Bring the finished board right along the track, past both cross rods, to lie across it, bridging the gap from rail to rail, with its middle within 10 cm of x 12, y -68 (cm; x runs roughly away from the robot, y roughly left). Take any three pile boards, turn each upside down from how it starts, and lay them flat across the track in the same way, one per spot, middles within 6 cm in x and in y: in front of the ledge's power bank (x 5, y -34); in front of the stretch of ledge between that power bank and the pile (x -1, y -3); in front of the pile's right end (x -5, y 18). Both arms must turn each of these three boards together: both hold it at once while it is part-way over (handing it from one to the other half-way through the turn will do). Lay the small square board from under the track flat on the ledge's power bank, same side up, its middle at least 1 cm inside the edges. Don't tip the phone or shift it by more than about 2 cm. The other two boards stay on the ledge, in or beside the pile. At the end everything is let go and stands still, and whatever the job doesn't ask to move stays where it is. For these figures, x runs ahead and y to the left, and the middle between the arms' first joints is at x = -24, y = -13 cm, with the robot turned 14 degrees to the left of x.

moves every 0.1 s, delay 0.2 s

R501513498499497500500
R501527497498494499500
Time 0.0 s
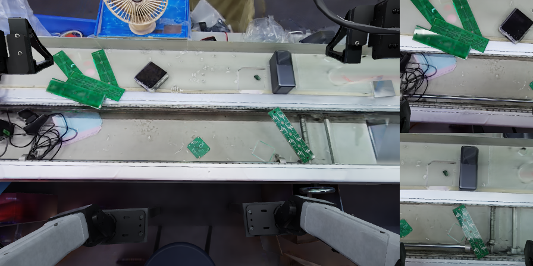C572 R567567309499589546600499505098 L430568301498590544600499505098

R500536496498491499494
R501533498501489499494
R501529500504487499493
R500528501504487499500
R499529502504486499494
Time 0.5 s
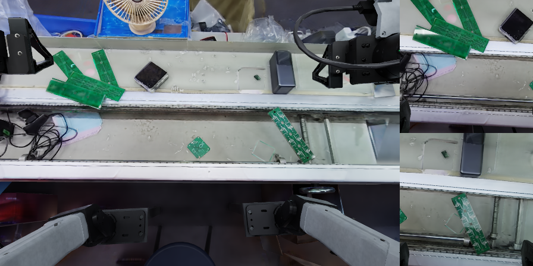C572 R568581306497593537599499511092 L430568301498590544600499505098

R499530503504486499500
R500531502504486499494
R500531502504486499500
R500530503504486499495
R500530503504486499500
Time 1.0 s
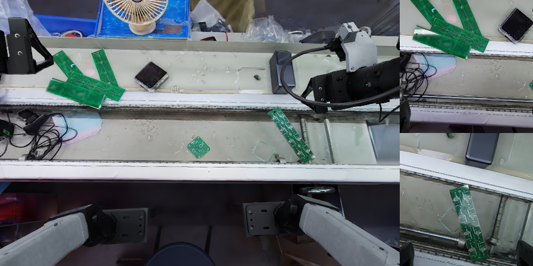C572 R569598303492594534597500524084 L430568301498590544600499505098

R500530503504486500495
R500532502503486500500
R500534503502487500495
R499536503502487500500
R499534504502489500495
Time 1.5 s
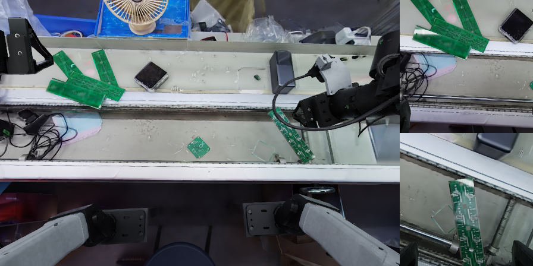C572 R570613301488594531593500537077 L430568301498590544600499505098

R499529504503491500500
R500522506503493500500
R500513506503495501500
R499510506503496501500
R498510504502497502500
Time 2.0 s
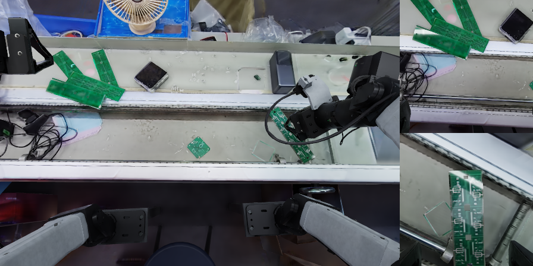C572 R570626300486595528589499546072 L430568301498590544600499505098

R497512502501498502500
R497512501501498502500
R497510501501498502500
R497509501501498502500
R497509501
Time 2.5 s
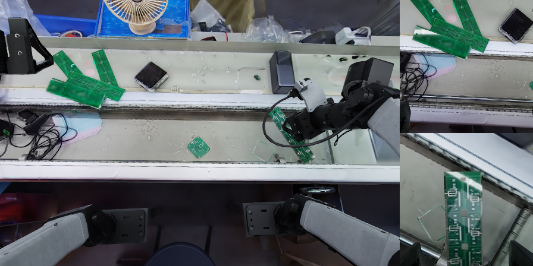C572 R570631301486595529588498548072 L430568301498590544600499505098

R497508500
R497505500
R497503500
R497501500
R496502499500498503500
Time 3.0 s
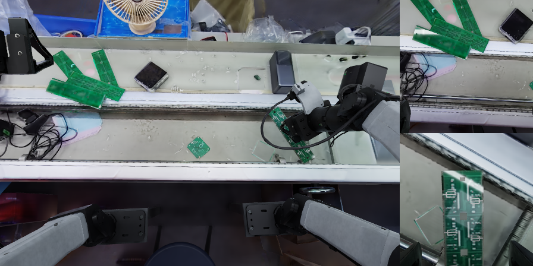C572 R570633302486595530588497548072 L430568301498590544600499505098

R496502498499498503500
R496502498499499503500
R497501498
R497500498
R498500498
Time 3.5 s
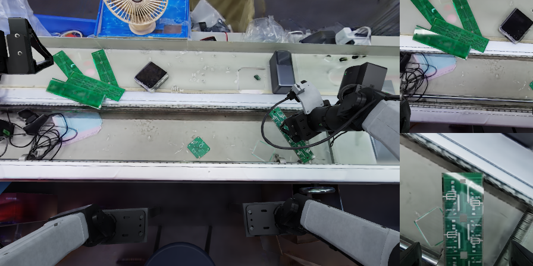C572 R570634302485594530587498549072 L430568301498590544600499505098

R499500498
R499501498
hold
hold
R499510501
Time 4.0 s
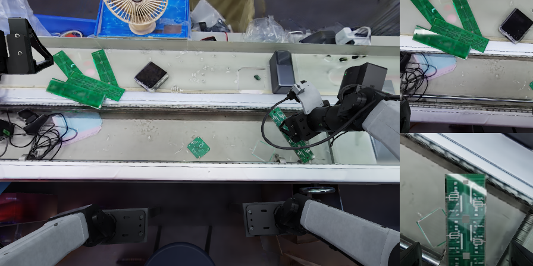C572 R570634302484594530587499549072 L430568301498590544600499505098

R499517502
R499518504
R501515507
R502510511504500498500
R502509510504500498500
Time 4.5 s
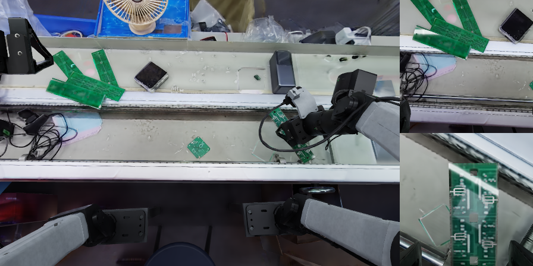C572 R569639300482595526587503549072 L430568301498590544600499505098

R502507509504500498500
R501506508503500498500
R501506508503500498500
R501508507
R501508506
